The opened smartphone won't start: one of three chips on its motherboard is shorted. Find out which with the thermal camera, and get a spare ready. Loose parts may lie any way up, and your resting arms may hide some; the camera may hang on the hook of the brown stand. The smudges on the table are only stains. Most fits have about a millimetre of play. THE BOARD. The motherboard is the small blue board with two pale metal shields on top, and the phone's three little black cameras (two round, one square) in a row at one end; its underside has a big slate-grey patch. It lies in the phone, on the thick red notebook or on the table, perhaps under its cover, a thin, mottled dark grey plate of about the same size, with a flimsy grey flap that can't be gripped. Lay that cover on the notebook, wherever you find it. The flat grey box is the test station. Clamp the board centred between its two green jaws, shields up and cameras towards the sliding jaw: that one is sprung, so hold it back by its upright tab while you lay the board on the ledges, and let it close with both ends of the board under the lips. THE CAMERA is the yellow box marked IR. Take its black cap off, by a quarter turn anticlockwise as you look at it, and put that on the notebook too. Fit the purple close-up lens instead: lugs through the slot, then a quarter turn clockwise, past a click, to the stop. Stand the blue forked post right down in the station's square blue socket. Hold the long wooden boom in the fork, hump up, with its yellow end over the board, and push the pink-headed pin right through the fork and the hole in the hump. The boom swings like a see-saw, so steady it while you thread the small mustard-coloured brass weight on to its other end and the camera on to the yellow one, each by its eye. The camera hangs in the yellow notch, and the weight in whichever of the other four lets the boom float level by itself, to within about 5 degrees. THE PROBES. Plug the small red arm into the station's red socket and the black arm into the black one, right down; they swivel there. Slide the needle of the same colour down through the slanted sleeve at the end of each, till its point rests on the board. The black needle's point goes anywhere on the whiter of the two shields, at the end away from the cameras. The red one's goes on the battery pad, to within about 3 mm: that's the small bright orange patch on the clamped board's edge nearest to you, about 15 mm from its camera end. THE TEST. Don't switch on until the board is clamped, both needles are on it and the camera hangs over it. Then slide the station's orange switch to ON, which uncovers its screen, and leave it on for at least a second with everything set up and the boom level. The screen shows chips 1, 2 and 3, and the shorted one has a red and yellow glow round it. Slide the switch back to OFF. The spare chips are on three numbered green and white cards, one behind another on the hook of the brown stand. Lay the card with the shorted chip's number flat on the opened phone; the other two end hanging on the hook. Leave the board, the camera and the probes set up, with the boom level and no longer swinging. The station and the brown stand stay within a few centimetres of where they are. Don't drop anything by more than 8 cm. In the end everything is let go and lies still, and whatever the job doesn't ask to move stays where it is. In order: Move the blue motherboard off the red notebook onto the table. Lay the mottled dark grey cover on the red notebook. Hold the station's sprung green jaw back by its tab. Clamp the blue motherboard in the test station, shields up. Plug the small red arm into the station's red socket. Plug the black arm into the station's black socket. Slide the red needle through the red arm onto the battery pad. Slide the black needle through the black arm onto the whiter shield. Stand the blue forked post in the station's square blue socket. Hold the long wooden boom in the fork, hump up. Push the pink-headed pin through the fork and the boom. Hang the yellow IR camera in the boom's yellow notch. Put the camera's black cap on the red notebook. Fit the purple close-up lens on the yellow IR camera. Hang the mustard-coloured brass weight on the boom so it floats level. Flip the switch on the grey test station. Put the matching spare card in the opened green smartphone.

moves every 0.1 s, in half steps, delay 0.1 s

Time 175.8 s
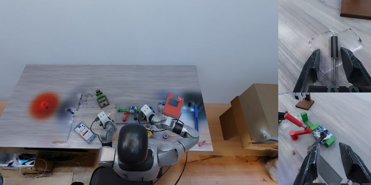C560 R501736347443550565572492569032e569707299 L439765343454567559580502559034e455741275

L516502501
L518502500
L518502500
L518502500
L518502500
L518502500
L518502500
L515502499
L511502499
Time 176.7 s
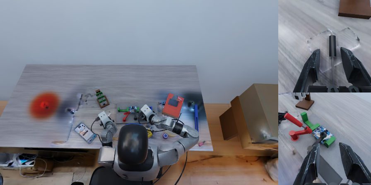C560 R501736347443550565572492569032e569707299 L440765343455566560581502558034e455741274

L506502499
L504502500
L504500500
L504502500
L504502500
L504502500
L504502500
L504502500
L504502500
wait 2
L502500499499500498466
L502500499499500498466
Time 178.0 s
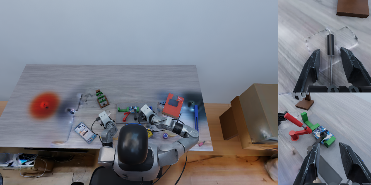C560 R501736347443550565572492569032e569707299 L441765343456566560582502557027e455741274

L499500498500498500480
L500500500500498500489
L497500499500498500489
L497500499500500500489
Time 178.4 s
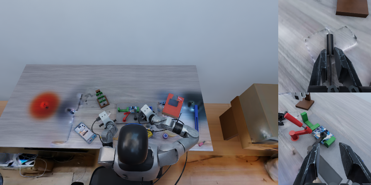C560 R501736347443550565572492569032e569706299 L442765343456566560582502557011e456741274

L497500499
R510490480486488518500 L497482499
R522480458473474531500 L497466499
R532462447468462540500 L496450502
R529450446470452543500 L495444503
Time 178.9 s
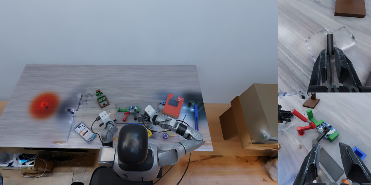C560 R506734341430550551563510577032e574702294 L442761343456567560582503556011e456741273

R531450454474448537500 L518452473520510515490
R530450461476444534500 L542462444537524531490
R519458471476442527500 L569454436551542531490
R510464480474442524500 L589436455559558520490
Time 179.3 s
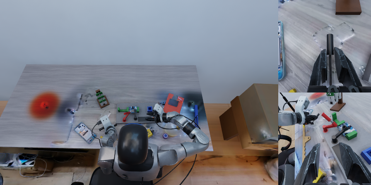C560 R510726334410539520533531589032e576697291 L445760334456558568587508549011e454739264

R506484488482464513500 L596436465554566501490
R511500495488488503500 L594442470547568491490
R508502498 L590448479540568481490
R505500502 L584456481533568477490
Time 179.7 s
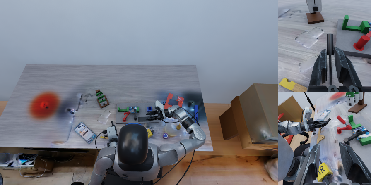C560 R511723332405532497512541591032e574698296 L460753326488537592599500513011e443726244

R504500503 L583458489531566472490
R504500503 L580462490529564468490
R504500503 L581464497529562468490
R504500503 L583464502533562471490
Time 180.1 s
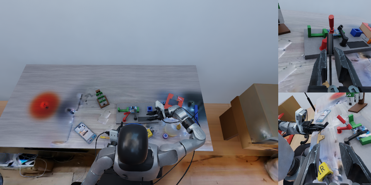C560 R511723331405533497511541590032e574698296 L477747324538515591592485464011e437723246

R504500503 L589464510535560476490
R504500503 L592464515537560480490e517554567
L596462524540556492490e527558583
L599464530545554501490
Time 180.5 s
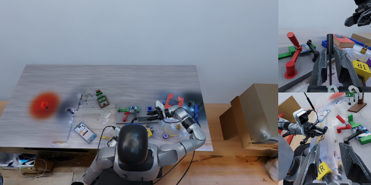C560 R512723332406533498512541590032e574698296 L493741327567492574572486433011e437729255

L562480519529534506490
L524498504511514504490
hold
L495496503
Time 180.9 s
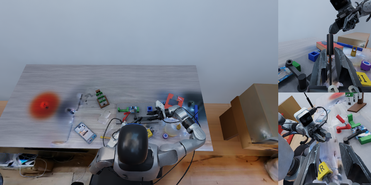C560 R512723332406533498512541590032e574698296 L503738330580483557557497418011e440735266

L495494503
L495494503
L493494503
L493494503
L495494504
L494494505
L494494505
L494494505
L494494505
L494494505
L493494503
L495494503
L496496502
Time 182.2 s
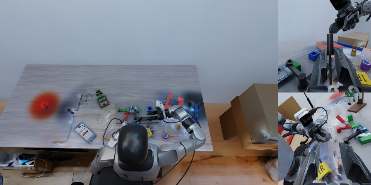C560 R512723332405533498512542590032e574698296 L503738330580482557557497418011e440735266

L498498501
L498496501
L498496501
hold
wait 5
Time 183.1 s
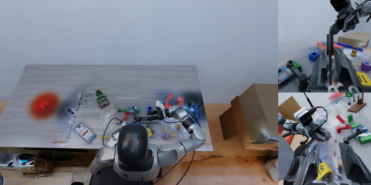C560 R512723332405533498512542590032e574699296 L503737330580482557558497418012e440735266

hold
R486504498
R474508497
R464510495
R466508494
R471506496500498500500
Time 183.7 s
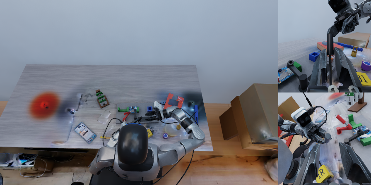C560 R508725332406533498513542590032e573700297 L503737330580482557558497418012e440735266

R480502496
R483502497
R482502495
R480502496
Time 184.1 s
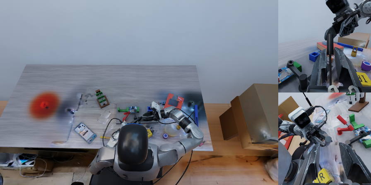C560 R505726331406533498513542590032e572701298 L503737330580482557558497418012e440735266

R479502497500496500500
R480502496
R488502497
R495500498
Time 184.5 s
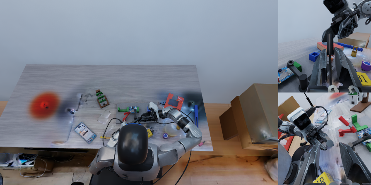C560 R503726331406533497512543589032e571702299 L503737330580482557558497418012e440735266

R495498498
R495498498
R495498498502498499468
R495498498502498499468
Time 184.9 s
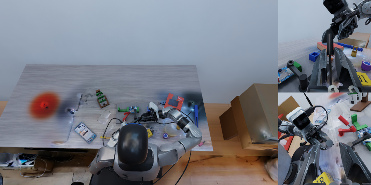C560 R503727331406533497513543589018e571702299 L503737330580482557558497418012e440735266

R495498498502498499483
R496498500503500501490
R496498500503500501490
R495498498503498501490
R495498498
R496498500
R496498500
R495498498
R496498500
R495498498
R495498498
R496498500
R496498500
R495498498
R495498498
R495498498
R495498498
R495498498
R496498500
R496498500
R497498499
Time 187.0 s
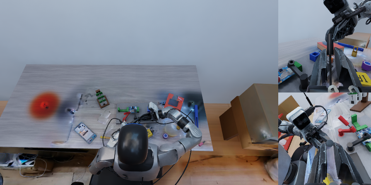C560 R502726331406534497513542590011e571702299 L503737330580482558558497419011e440735266

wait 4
L500502500500500500516
L502502499500500500516
L500502500500500500513
hold
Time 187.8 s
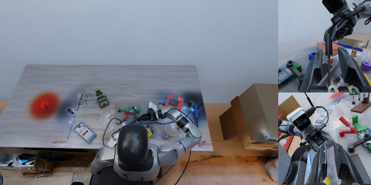C560 R502726331406533496511542590011e571702299 L503737330580482557558497418026e440735266

L497502504
L497502504
hold
L496502502
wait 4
R493496503522498490490 L481506489
R486490509544496481490 L467510478
R481486511560494473490 L456510473
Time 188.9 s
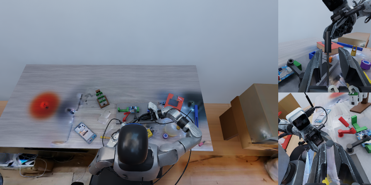C560 R501726331407536498512536593011e571701299 L502738329580482557558498418026e440735265

R481484516565494473490 L453506472
R480484514567492472490 L466502485
R481488516567492472490 L483498497
R483490515567492472490 L493498503
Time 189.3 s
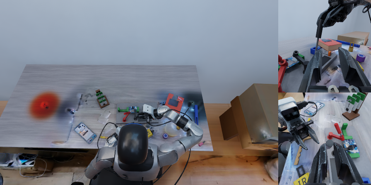C560 R497723333415551512509491599011e571696301 L495739324580482557558498418026e437732261

R484490517564494471490 L495500503
R484490517564494471490 L496500502
R485490519564496471490e485496520 L496500502
R490504516542496482490e487508515 L496500502
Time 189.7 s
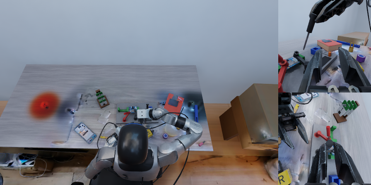C560 R494721334422556527500457590011e570694304 L495739324580482557558498418026e437732261

R498514519521500492490 L496500502
R502520523508502498490 L496500502
R499524521 L497500504
R502516517
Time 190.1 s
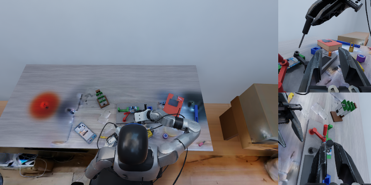C560 R493724337424556533496445584011e568695305 L495739324580482557558498418026e437732261

R500508509
R500504504
R500504504
R500504504
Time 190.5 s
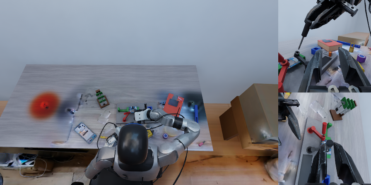C560 R493725338425556534496445584011e568696305 L495739325580482557558498419026e437732261

R500502504
R501502506
R501502506
R500502504
R500502504
R500502504
R500502504
R500502504
R500502504
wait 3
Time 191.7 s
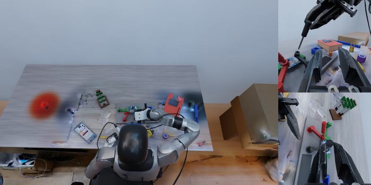C560 R493725338425556534497445583011e568696306 L495739325580482557558498419026e437732261

hold
R499506503
R499510507
R500512509
R500512509499500498490
R498508505
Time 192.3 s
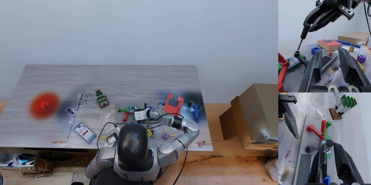C560 R493727339425556534497445584011e567697306 L495739325580482557558498419026e437732261

R499504503
hold
hold
hold
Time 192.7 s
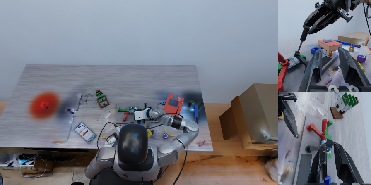C560 R493727340425557534496446584011e567698306 L495739325580482557558498419026e437732261

hold
hold
hold
hold
hold
R501500502
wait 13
R501500502
R501502502
R500502504
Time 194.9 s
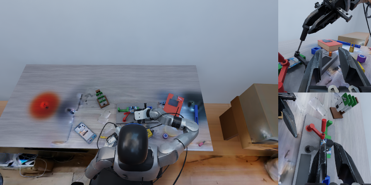C560 R493728340425557534496445584011e567697306 L495739325580482557558498419027e437732261

R499504503
R499504503
R497504499
R497504499
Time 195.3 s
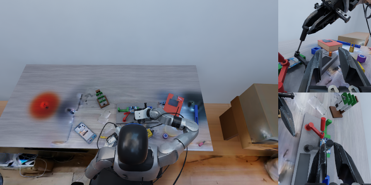C560 R493728341425557534496445584011e567698306 L495739325580482557558498419027e437732261

R497504499
R497506499
R497506499
R497506499
